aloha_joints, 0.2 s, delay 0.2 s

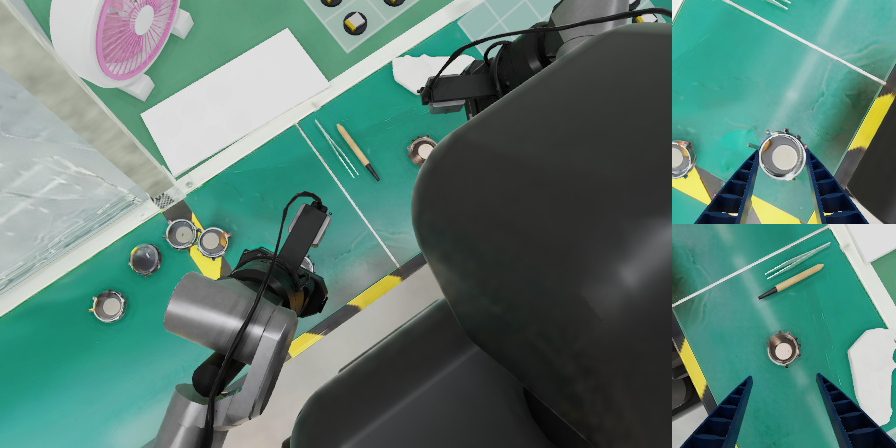R joints -3 -67 25 -123 118 -59 64, 265 -224 83, 16 34 -93, 90 -44 -1, 63. L joints -9 37 -42 -127 -151 -77 -84, 230 78 53, 19 -33 -93, -88 -48 -1, 44. Camera 102 99 945, 17 -12 -98, -57 -82 0
[-0.157, 0.652, -0.740, -2.222, -2.631, -1.351, -1.464, 0.44, -0.060, -1.176, 0.438, -2.145, 2.068, -1.030, 1.125, 0.62]

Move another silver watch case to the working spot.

[-0.138, 0.623, -0.895, -2.175, -2.730, -1.271, -1.434, 0.20, -0.060, -1.176, 0.438, -2.145, 2.068, -1.030, 1.125, 0.63]
